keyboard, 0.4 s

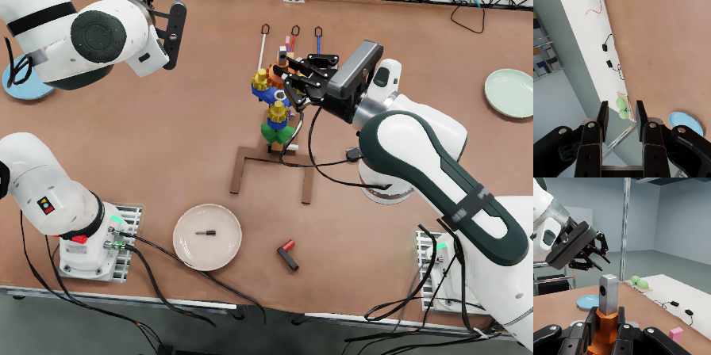R 40 617 496, -79 14 60, 60 -3 80, 25. L -250 651 655, -7 65 76, -28 72 -64, 32. Camera 1153, 1 92 39, 100 -1 0

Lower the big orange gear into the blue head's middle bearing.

R> d1 f11 s1 j1 x25 L> x1
